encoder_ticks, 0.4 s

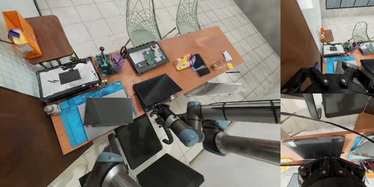R joints 141 -85 150 -179 -127 51, 263 -117 89, 68 -11 -73, 15 99 0, 0. L joints -47 -51 -108 -85 66 -136, 380 429 462, 56 -3 -83, -9 -100 -3, 88. Camera 268 168 716, 16 -32 -93, -44 -87 22
3654,1079,3750,7,608,2632,0,1516,1467,817,1077,2802,500,88

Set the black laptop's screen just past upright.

3560,949,3683,167,685,2533,0,1516,1467,817,1077,2802,500,88
